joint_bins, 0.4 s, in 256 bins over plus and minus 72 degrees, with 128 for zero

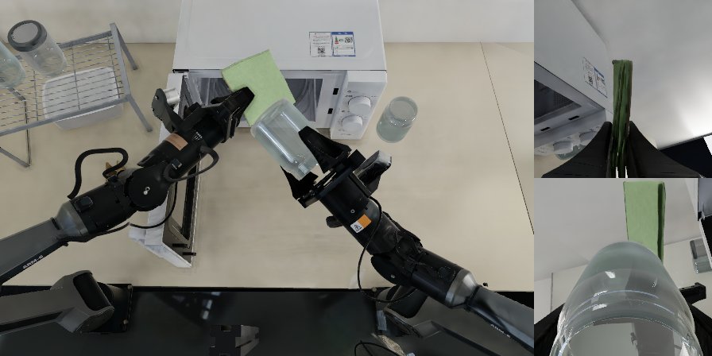R joints 49 50 -19 9 -41 100, 210 -84 354, 70 68 22, -7 37 -93, 74. L joints -51 74 -52 -48 -14 -18, 305 1 355, 77 -63 -14, -18 -42 89, 7. Camera -47 -48 866, 38 2 -93, 1 -100 -2

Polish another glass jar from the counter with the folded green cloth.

128 129 128 128 128 128 85 147 132 112 137 148 135 0
